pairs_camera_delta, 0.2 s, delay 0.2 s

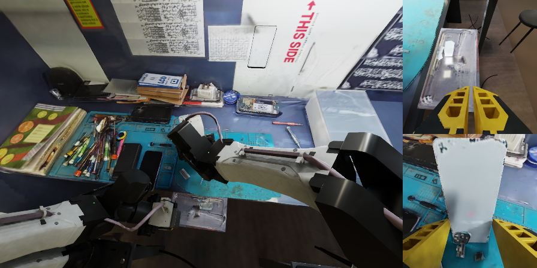R -22 30 589, -15 -18 97, 97 -24 10, 67. L -80 253 511, 73 43 53, -9 83 -55, 4. Camera 560, -5 -54 -84

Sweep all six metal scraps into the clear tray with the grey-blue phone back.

R: position x=+18 y=+56 z=-27 rotation rx=-0.5 ry=+1.2 rz=+0.8 grip=-20 | L: position x=-2 y=-1 z=+2 rotation rx=+0.8 ry=-0.5 rz=+0.0 grip=-4
